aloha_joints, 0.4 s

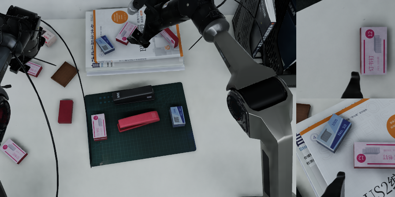R joints 22 131 -117 31 53 -54, 504 -8 149, 30 56 -77, 87 -49 -1, 93. L joints -5 121 -94 20 62 -80, 447 316 84, 13 32 -94, 92 -40 0, 62. Camera -3 -10 854, 38 -2 -93, -3 -100 0
[-0.079, 2.116, -1.646, 0.344, 1.083, -1.403, 0.61, 0.383, 2.278, -2.034, 0.538, 0.927, -0.938, 0.93]

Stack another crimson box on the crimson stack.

[-0.046, 2.179, -1.599, 0.361, 0.969, -1.416, 0.62, 0.383, 2.275, -2.036, 0.538, 0.929, -0.937, 0.93]
